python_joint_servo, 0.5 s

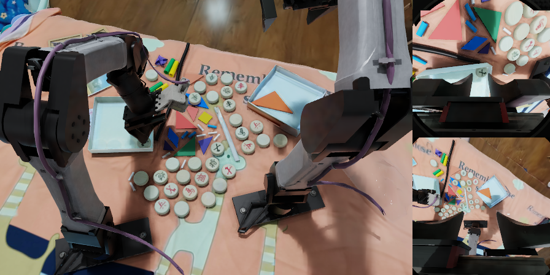R joints -11 86 111 -88 -4 -9, 276 -253 319, 45 -1 -89, -2 -100 1, 87. L joints -22 111 72 -65 21 76, 250 74 42, -32 -25 -91, -94 15 29, 40. Camera -123 4 716, 43 -11 -90, -24 -97 0
right.servo_j([-0.199, 1.508, 1.941, -1.535, -0.075, -0.166])
right.gripper.move(0.087)
left.servo_j([-0.390, 1.929, 1.265, -1.128, 0.360, 1.331])
left.gripper.move(0.040)

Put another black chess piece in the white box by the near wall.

left.servo_j([-0.430, 1.585, 1.075, -1.030, 0.368, 1.138])
